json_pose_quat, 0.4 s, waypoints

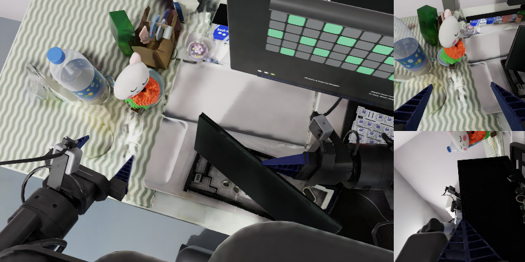R 260 15 152, -18 97 19, -36 12 -93, 2. L 208 326 141, 82 -12 -55, -15 -99 -2, 103. Camera 145 38 866, 19 16 -97, 27 -96 -11
{"right": {"position": [0.260, 0.015, 0.152], "rotation": [0.746, -0.634, 0.049, 0.197], "gripper": 0.002}, "left": {"position": [0.208, 0.326, 0.141], "rotation": [0.029, 0.879, -0.071, 0.471], "gripper": 0.103}}

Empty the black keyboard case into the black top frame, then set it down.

{"right": {"position": [0.282, 0.008, 0.156], "rotation": [0.753, -0.605, 0.136, 0.218], "gripper": 0.000}, "left": {"rotation": [0.028, 0.878, -0.072, 0.472]}}
